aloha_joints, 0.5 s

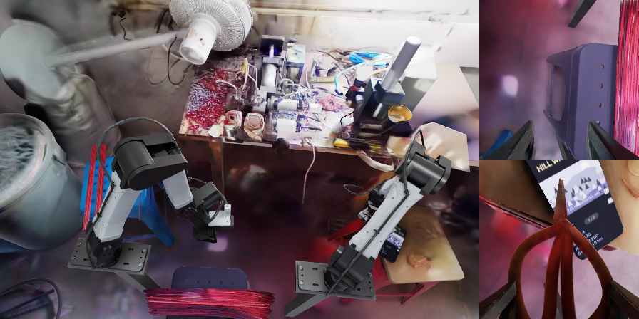R joints -35 144 57 3 20 22, 238 -542 -194, -11 -33 -94, -83 -49 27, 71. L joints -52 124 35 14 19 26, 137 47 -128, -11 -39 -91, -98 -14 17, 42. Camera -192 -46 838, 55 3 -83, 10 -99 3
[-0.907, 2.172, 0.611, 0.251, 0.332, 0.453, 0.43, -0.605, 2.514, 0.987, 0.060, 0.343, 0.384, 0.73]

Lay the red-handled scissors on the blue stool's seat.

[-0.661, 2.188, 0.693, 0.416, 0.609, 0.811, 0.43, -0.406, 2.313, 0.655, 0.192, -0.023, -0.100, 0.31]
